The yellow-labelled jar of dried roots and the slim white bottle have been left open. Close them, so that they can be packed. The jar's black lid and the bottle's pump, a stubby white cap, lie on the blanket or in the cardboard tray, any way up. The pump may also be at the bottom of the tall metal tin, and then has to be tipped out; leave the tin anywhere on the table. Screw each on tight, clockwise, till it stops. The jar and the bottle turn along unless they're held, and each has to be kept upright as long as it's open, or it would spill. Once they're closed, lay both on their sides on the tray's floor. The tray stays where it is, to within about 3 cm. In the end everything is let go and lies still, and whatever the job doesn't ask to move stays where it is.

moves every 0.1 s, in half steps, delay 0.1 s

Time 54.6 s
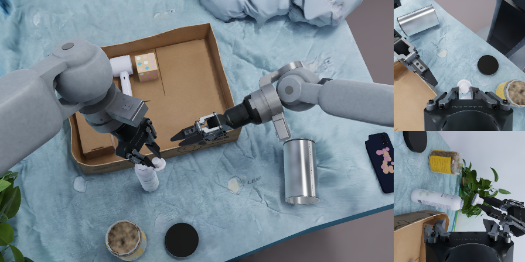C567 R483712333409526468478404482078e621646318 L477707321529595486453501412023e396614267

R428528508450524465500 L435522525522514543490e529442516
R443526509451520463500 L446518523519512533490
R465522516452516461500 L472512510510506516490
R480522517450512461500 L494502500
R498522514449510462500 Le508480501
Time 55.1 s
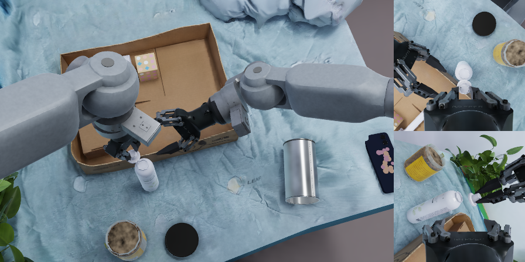C567 R468718336414542470449421534079e607645327 L464711326501600500445500416023e401604270

R510524509447508464500 Le510476501
R521524499444506465500e463518509
R523524493445504468500e468536502
R524518478440504472500
R526518471440504472500
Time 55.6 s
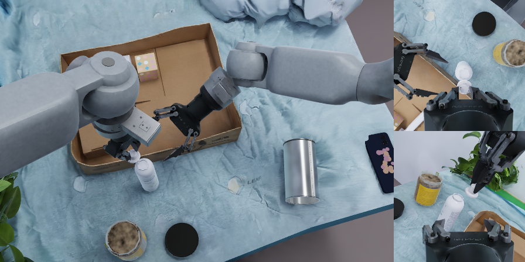C567 R472722333427546450433467566079e596646331 L464711326501600500445500416023e402601270

R524516476450502478500 Le510480501
R523514482461500483500e482542492 Le510480501
R511512493482502492500e492530493
R500504500494502500500
hold
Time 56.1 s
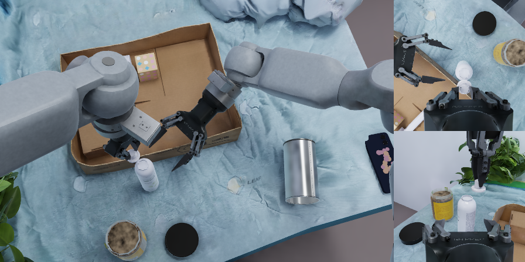C567 R476725328433537436431500573079e590653330 L464711326500600500445500416023e403599270

hold
hold
hold
hold
hold
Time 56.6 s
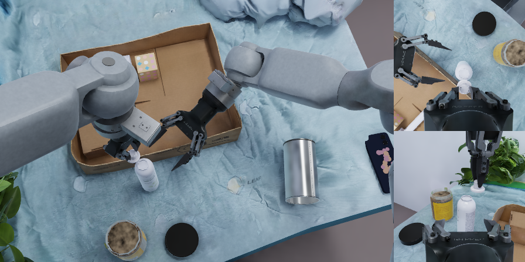C567 R476725328432537436431500573079e590653330 L464711326501600500445500416023e403599270

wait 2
R483510488
R464518474
R457524463
R460524462
R471518472
R481512481
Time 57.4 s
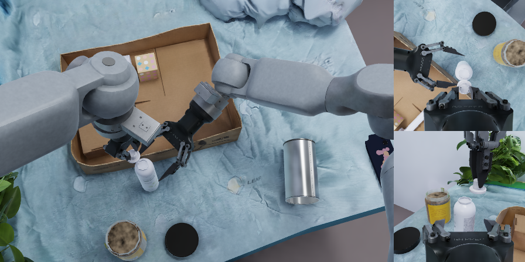C567 R468729322432536436431500573079e586656330 L464711326501600500445500416023e403599270

R490508491
R496506494
R499506497
R500504500
R500504500501500498460
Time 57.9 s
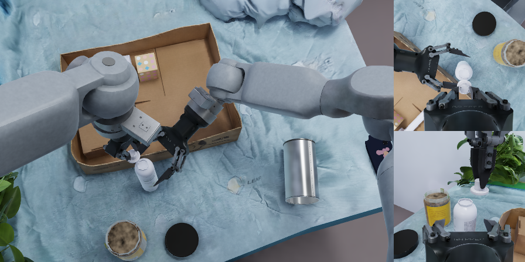C567 R466730320432536436431500573079e584657330 L464711326501600500445500416023e403599270

R502504501501500498460
R502502501501500498460e505506497
R500500500500500500460
R500498500499502502460
R500500500500500500460
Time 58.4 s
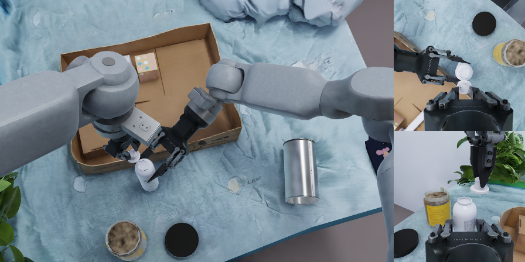C567 R466730320432537436431500573044e584658330 L464711326501600500445500416023e403599270

R500500500500500500460
hold
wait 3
L516508488500500500504
L533516477
L531516476
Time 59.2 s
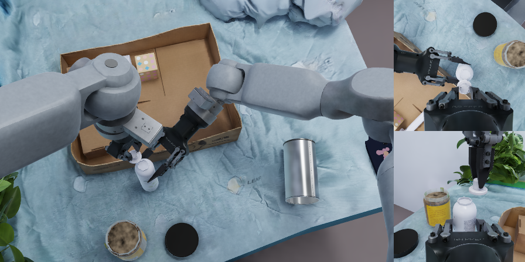C567 R466730320432537436431500573044e584658330 L466711325500600500445500416023e404599270

L519510485
L508504496
L505502497
L502506501
L502512501
